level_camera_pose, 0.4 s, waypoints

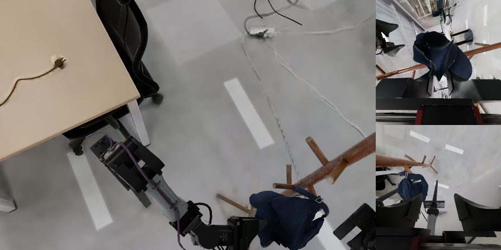R 412 884 39, 35 87 34, 69 0 -72, 87. L 209 1036 99, 99 15 -1, -14 96 25, 35. Camera 1416, 0 93 36, 100 0 0
R603721260535587534569500428087 L552759275599515499486596525035

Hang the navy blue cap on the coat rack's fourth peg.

L553761278599511502489597523000
